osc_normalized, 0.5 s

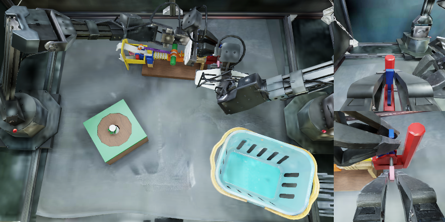R 158 -146 110, 81 -3 -59, -7 -100 -5, 6. L 199 -150 146, -9 -97 -22, -100 9 3, 10. Camera -248 -5 862, 32 2 -95, 2 -100 -2

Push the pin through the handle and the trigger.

[0.042, -0.001, 0.000, 0.000, 0.000, 0.000, 1.00, 0.000, 0.000, 0.000, 0.000, 0.000, 0.000, 1.00]
